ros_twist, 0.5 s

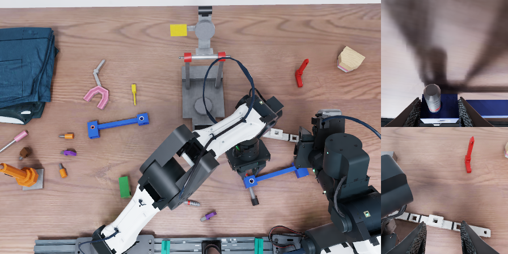R 255 -214 199, 82 2 -58, 3 -100 0, 29. L 191 -101 24, -46 -13 -88, 27 -96 1, 31. Camera 22 55 891, 33 0 -94, -1 -100 0

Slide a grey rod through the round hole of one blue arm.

right_twist: {linear: {x: 0.000, y: 0.000, z: 0.000}, angular: {x: 0.00, y: 0.00, z: 0.00}}
right_gripper: {position: 0.029}
left_twist: {linear: {x: 0.001, y: -0.001, z: 0.003}, angular: {x: -0.04, y: 0.02, z: 0.02}}
left_gripper: {position: 0.020}
